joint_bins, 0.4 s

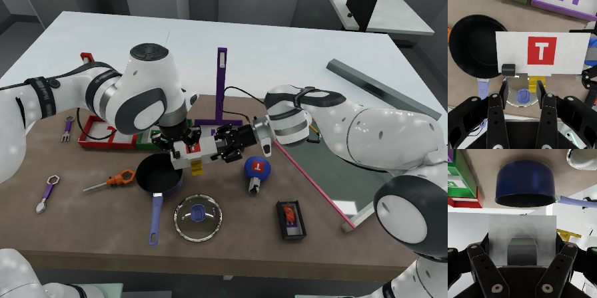R joints 16 16 7 -117 78 113 50, 472 29 175, -22 90 -37, -97 -24 0, 73. L joints -45 -14 6 -124 0 116 -51, 410 114 250, 4 -8 -100, 25 -96 8, 44. Camera 5 0 851, 57 -2 -82, 4 -100 5

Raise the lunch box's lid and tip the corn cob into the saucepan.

128 128 128 128 128 128 128 96 130 131 131 124 129 134 133 127
